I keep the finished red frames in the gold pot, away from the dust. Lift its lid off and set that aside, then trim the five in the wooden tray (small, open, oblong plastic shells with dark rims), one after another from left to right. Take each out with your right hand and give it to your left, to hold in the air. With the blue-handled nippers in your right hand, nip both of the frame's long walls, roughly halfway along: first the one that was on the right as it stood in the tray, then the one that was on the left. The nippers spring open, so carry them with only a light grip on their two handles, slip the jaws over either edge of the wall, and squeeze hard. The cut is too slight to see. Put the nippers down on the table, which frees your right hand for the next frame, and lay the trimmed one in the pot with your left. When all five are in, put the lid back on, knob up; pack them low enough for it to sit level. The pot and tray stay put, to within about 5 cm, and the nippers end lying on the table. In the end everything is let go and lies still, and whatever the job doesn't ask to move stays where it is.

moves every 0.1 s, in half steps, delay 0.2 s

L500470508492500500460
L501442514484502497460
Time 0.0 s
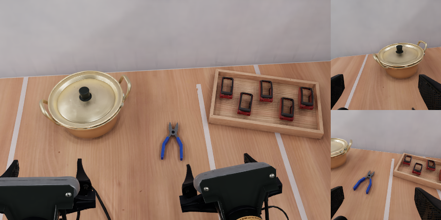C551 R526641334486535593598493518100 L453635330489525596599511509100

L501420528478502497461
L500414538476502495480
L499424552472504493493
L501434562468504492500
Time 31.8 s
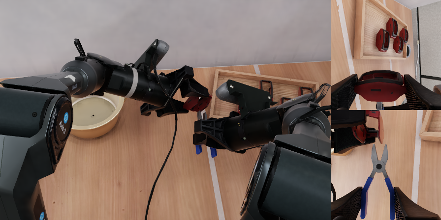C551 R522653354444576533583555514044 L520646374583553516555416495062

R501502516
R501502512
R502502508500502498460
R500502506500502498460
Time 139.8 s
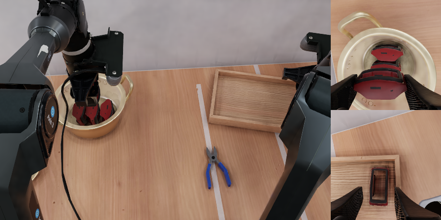C551 R587660392507591542597503477045 L463650383504599512504512401063

hold
hold
hold
hold
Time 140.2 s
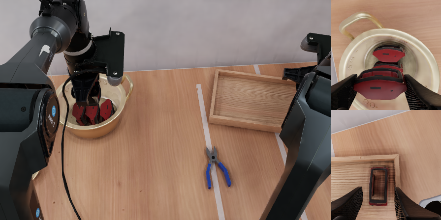C551 R588660393507591542597503477045 L464650384504599513504513401063

hold
R500512508 L504528498492500500500
R499524516500504498500 L506560496484500501500
R497528516 L508566496482500501500
R497526516 L506554496486500501500
R497522516 L504538498490498500500
R495516512 L502522500494498500500
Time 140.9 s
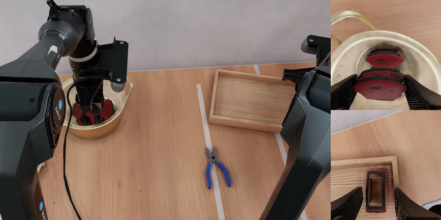C551 R588664394508590542596504473045 L465659383504600504502504400063

R496510508 L502516500
R494504504 L502508500
R494502504
R494500504500496498494 L500500498498496500514
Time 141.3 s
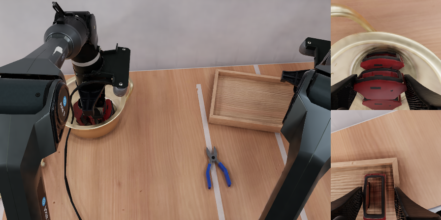C551 R589666395509590542596503473045 L465662383503600502502502400063

R494500504500496500494 L500500498498496500508
R494500502500496500488
R496500500498498500488
R496502500498498500488
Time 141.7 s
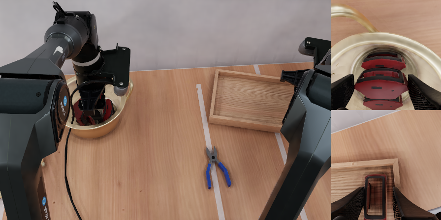C551 R589666396509590542596503474036 L465662384503600502503502400071

R498502500500500500488
R498502498500500500488
R500500498500500500494
R500500498500500500494
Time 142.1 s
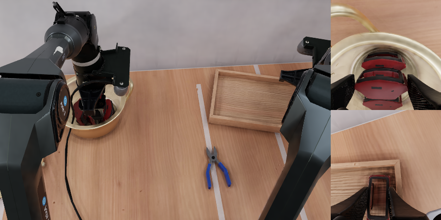C551 R588666396509590542597503475029 L465662383503600502504502400071

R496458498500500502494 L502454498512502497500
R492414496500500504504 L504406500524502493500
R468412490503496512500 L530400495525504483500
R449424485507494518500 L555416491519504475500
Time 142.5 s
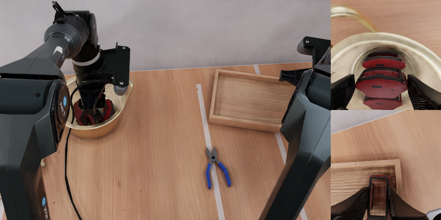C551 R587663396507591541597504475029 L465658384504600506504506400071

R435450481509490522500 L569444483511504471500
R423470476509490528500 L581462478506506468500
R419480474507488530500 L589466476504508466500
R419480476508488530500 L589470478502508466500
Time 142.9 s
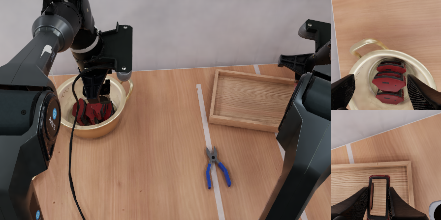C551 R579653394497589546597514479029 L474646383517597515504515401071

R419480476508488530500 L589470478502508464512
R419478476508488530500 L591472478502508464512
R421478476508490530500 L591474480502508464507
R421478476510490531500 L593474483502506464500
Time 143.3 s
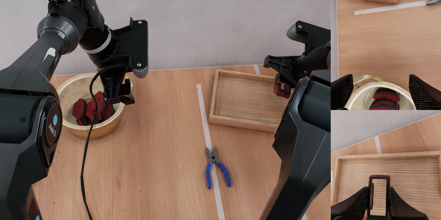C551 R566651391480585548594530486029 L488643380536592514503514401081

R419478476510488531500 L593474485502506464500
R419478476511488529500 L589474484502506466500
R417478476510488531500 L591474484502506466500
R417476476510488531500 L591476484502504464500
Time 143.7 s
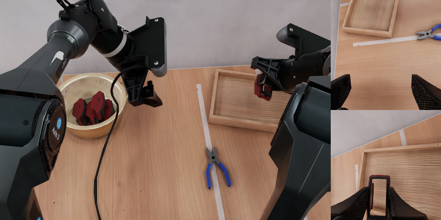C551 R555648388465578551589545492029 L503640378552584512502513401082

R417476478510486531500 L589478484502504464500
R411474476510486533500 L559486489501502476500
R413474476510486533500 L530492495501502486500
R419476476510488531500 L510498500
